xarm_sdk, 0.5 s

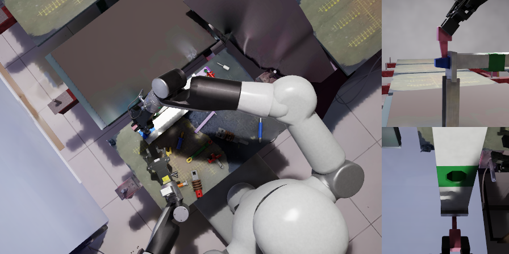R 512 148 248, 0 61 -79, -100 0 0, 11. L 427 171 93, 97 -24 -1, -24 -97 2, 28. Camera 329 67 1302, 6 -5 -100, -63 -77 0
right.set_servo_cartesian([512.2, 148.0, 248.4, 180.0, 37.8, -89.8])
right.set_gripper_position(137)
left.set_servo_cartesian([427.0, 171.1, 93.1, 118.7, -88.4, 47.2])
left.set_gripper_position(340)

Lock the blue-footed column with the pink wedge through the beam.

right.set_servo_cartesian([512.3, 146.6, 232.8, 180.4, 37.5, -89.5])
right.set_gripper_position(0)
left.set_servo_cartesian([427.0, 171.3, 92.9, 119.0, -88.5, 47.0])
left.set_gripper_position(329)
